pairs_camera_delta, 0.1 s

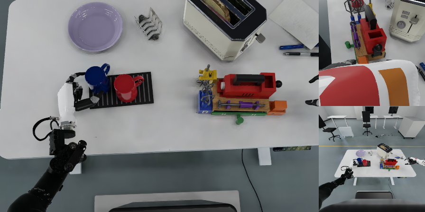R 442 -44 955, -77 -6 63, 28 -92 25, 56, tips -52 96 198, -57 169 213, -55 106 159, -75 108 152, -96 111 146. L -221 -75 1058, 73 -65 20, -68 -70 20, 79, tips 32 88 188, 34 196 196, 42 129 142, 58 138 132, 77 146 123. Camera 1075, 0 -26 -97

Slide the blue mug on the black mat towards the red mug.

R: position x=+0 y=+0 z=+0 rotation rx=+0.0 ry=+0.1 rz=-0.1 grip=+4 thumb thumb_x=+0 thumb_y=+1 thumb_z=+0 index index_x=+0 index_y=-1 index_z=+0 | L: position x=+3 y=-4 z=+1 rotation rx=-0.1 ry=+0.0 rz=-0.2 grip=+6 thumb thumb_x=+0 thumb_y=+0 thumb_z=+0 index index_x=+0 index_y=+0 index_z=+0 ring ring_x=+0 ring_y=+0 ring_z=+0
